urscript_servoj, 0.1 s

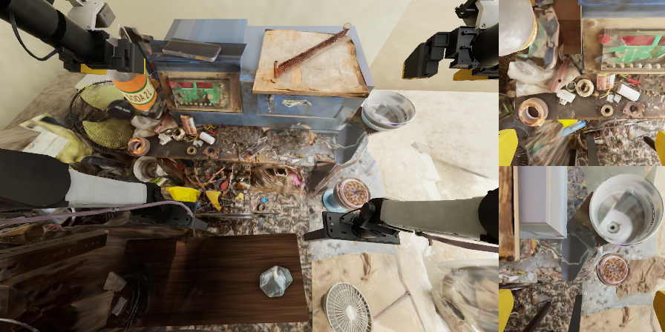R joints -12 77 98 -83 -6 -10, 276 -353 336, 48 1 -88, 0 -100 -1, 94. L joints 12 77 98 -84 7 11, 277 349 333, 47 -2 -88, -1 -100 1, 94. Camera -81 -2 586, 43 7 -90, 8 -100 -4
servoj([-0.2151, 1.3371, 1.7078, -1.4512, -0.1033, -0.1814]) # right
rq_move(0) # right
servoj([0.2106, 1.3507, 1.7078, -1.4577, 0.1184, 0.1891]) # left
rq_move(0) # left

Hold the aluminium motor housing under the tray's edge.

servoj([-0.2340, 1.3381, 1.6709, -1.4116, -0.0924, -0.1456]) # right
rq_move(107) # right
servoj([0.1837, 1.3226, 1.6818, -1.4613, 0.1349, 0.2202]) # left
rq_move(108) # left
